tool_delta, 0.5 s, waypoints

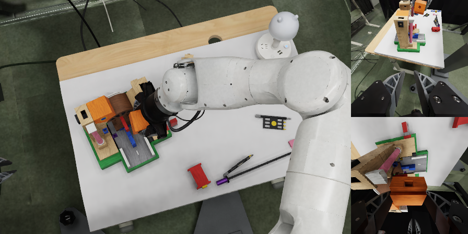R -102 1005 326, -51 86 -6, 27 10 -96, 55. L -431 1008 200, 55 78 30, 48 0 -88, 21. Camera 1230, 0 95 32, 100 0 0

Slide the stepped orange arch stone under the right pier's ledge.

R498490511498498495459 L500500500500500500501
